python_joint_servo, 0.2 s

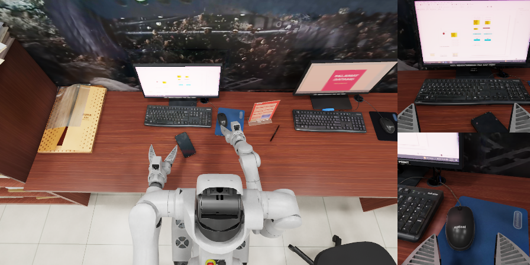R joints -63 0 -13 -133 -4 -65 1, 552 -102 85, 79 16 -59, 20 -98 1, 76. L joints 127 -3 -8 -164 -4 18 -6, 344 254 219, 93 -1 -36, -1 -100 -1, 119. Camera -140 40 1302, 47 3 -88, 2 -100 -2
right.servo_j([-1.106, -0.003, -0.226, -2.313, -0.074, -1.137, 0.021])
right.gripper.move(0.076)
left.servo_j([2.213, -0.054, -0.140, -2.863, -0.073, 0.311, -0.111])
left.gripper.move(0.119)

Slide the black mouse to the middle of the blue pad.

right.servo_j([-1.073, 0.008, -0.238, -2.270, -0.076, -1.133, 0.015])
right.gripper.move(0.078)
